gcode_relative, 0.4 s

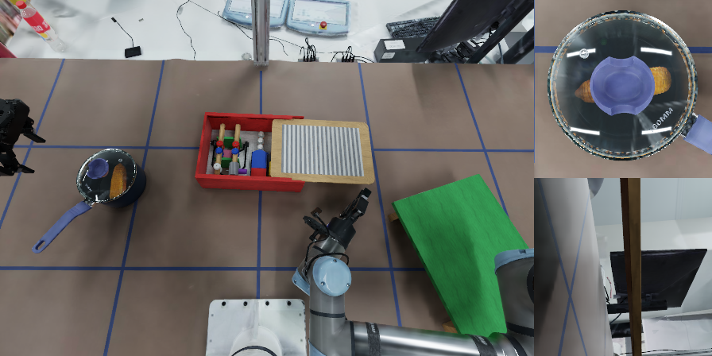R 408 -317 84, 79 -61 0, -5 -6 100, 20. L 456 530 238, 0 0 -100, -100 0 0, 76. Camera 188 -20 788, 36 -1 -93, 0 -100 1

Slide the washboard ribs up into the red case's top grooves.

T1 G91 G1 X-0.1 Y-2.0 Z56.1 A13.9 B-1.2 C-10.2 S21.0
T2 G91 G1 X0.0 Y0.0 Z0.0 A0.0 B0.0 C0.0 S76.3
